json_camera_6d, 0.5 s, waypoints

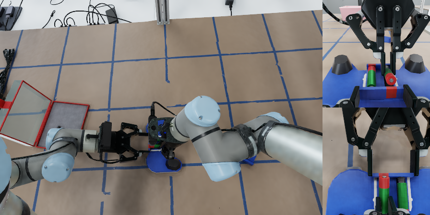R -1 133 780, -33 41 85, -4 -91 42, 13. L -50 128 796, 97 8 25, 4 91 -42, 62. Camera 823, -6 -41 -91
{"right": {"position": [-0.001, 0.133, 0.780], "rotation": [-0.943, -0.108, -0.313, -0.037, -0.906, 0.422], "gripper": 0.013}, "left": {"position": [-0.050, 0.128, 0.796], "rotation": [0.257, -0.414, -0.874, 0.036, 0.907, -0.419], "gripper": 0.062}}

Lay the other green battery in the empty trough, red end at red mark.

{"right": {"position": [0.002, 0.133, 0.781], "rotation": [-0.986, -0.035, -0.162, -0.036, -0.909, 0.415], "gripper": 0.000}, "left": {"position": [-0.050, 0.128, 0.796], "rotation": [0.253, -0.415, -0.874, 0.040, 0.907, -0.419], "gripper": 0.022}}
